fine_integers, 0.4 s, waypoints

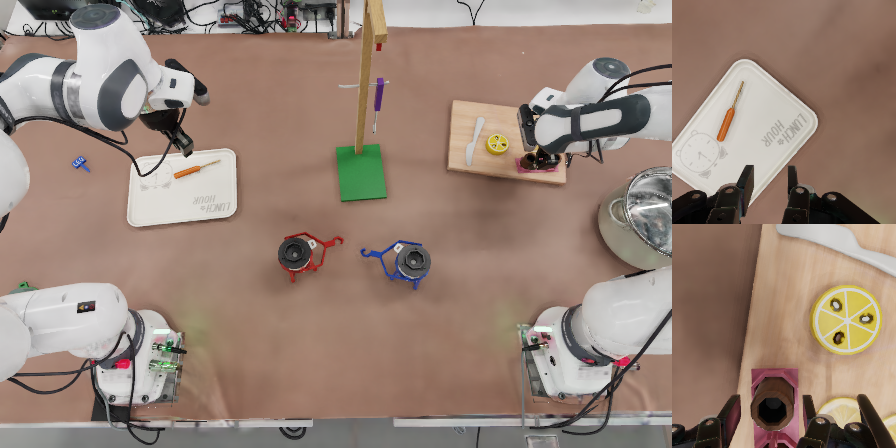R 473 -512 65, 0 1 -100, 100 3 0, 52. L 393 379 265, 0 0 -100, -70 -71 0, 28. Camera -92 24 1045, 36 1 -93, 0 -100 -1
47339,-51188,6522,-21881,-22516,-109,5194,39279,37865,26520,-29064,11893,-38,2781

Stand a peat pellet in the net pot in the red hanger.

47357,-51264,6497,-21890,-22507,-104,1234,39275,37853,26524,-29069,11902,-34,2795
